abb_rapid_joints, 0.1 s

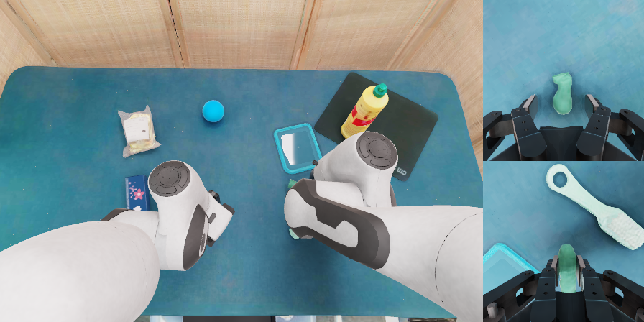R joints -8 20 16 -136 4 160 71, 517 -162 56, 7 12 -99, -92 39 -1, 20. L joints -24 17 3 -146 -23 161 74, 414 96 22, -5 -10 -99, -88 48 0, 59. Camera 274 8 857, 36 1 -93, 8 -100 2
T_ROB_R: MoveAbsJ [-7.9,19.9,15.6,-136.4,3.7,160.2,71.0], vmax, fine, tool0;
T_ROB_R: g_MoveTo 20.5;
T_ROB_L: MoveAbsJ [-23.6,17.2,2.7,-145.9,-22.5,161.3,73.8], vmax, fine, tool0;
T_ROB_L: g_MoveTo 59.1;

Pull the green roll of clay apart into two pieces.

T_ROB_R: MoveAbsJ [-8.9,19.7,16.4,-135.7,4.5,158.3,69.4], vmax, fine, tool0;
T_ROB_R: g_MoveTo 0.3;
T_ROB_L: MoveAbsJ [-23.8,17.2,2.8,-146.0,-22.2,161.3,73.4], vmax, fine, tool0;
T_ROB_L: g_MoveTo 59.7;
